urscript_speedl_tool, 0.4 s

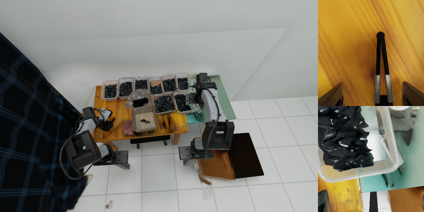R 213 797 469, 1 97 25, 100 0 -3, 97. L -375 930 383, 14 91 39, 93 1 -36, 59. Camera 1428, -2 87 49, 100 2 0

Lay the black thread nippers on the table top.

speedl(in_tool([0.000, 0.000, 0.000, 0.00, 0.00, 0.00]), a=5) # right
rq_move(0) # right
speedl(in_tool([0.081, -0.014, -0.104, 0.08, -0.11, 0.18]), a=5) # left
rq_move(57) # left
